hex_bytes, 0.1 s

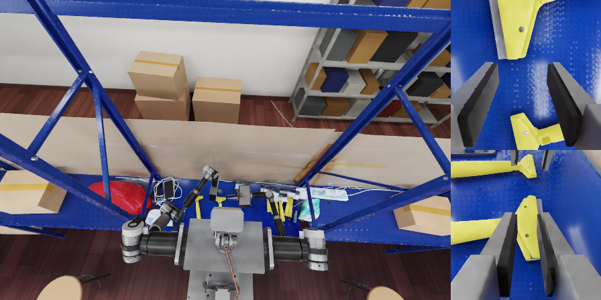R 62 1386 456, -93 37 5, 5 0 100, 11. L -52 1388 467, -5 99 -12, -12 -12 -99, 29. Camera 1464, 2 85 53, 100 -2 0

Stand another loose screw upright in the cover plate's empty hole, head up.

80D8067E0800800800DDD7F38007E9800800800AAC
